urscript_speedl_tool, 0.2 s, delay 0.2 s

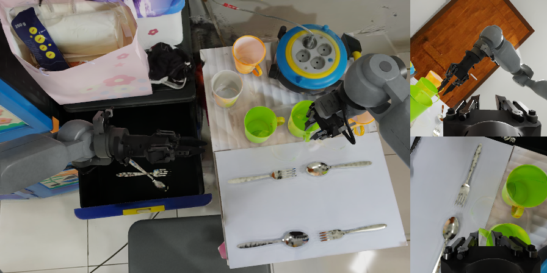R 264 1004 281, -13 99 -7, -46 0 89, 26. L -9 879 215, 99 -14 -5, -13 -70 -70, 30. Camera 1373, 0 97 26, 100 0 0

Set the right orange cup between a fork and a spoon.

speedl(in_tool([-0.230, 0.024, -0.069, 0.23, -0.25, -0.54]), a=5) # right
rq_move(181) # right
speedl(in_tool([0.000, 0.000, 0.000, 0.00, 0.00, 0.00]), a=5) # left
rq_move(169) # left
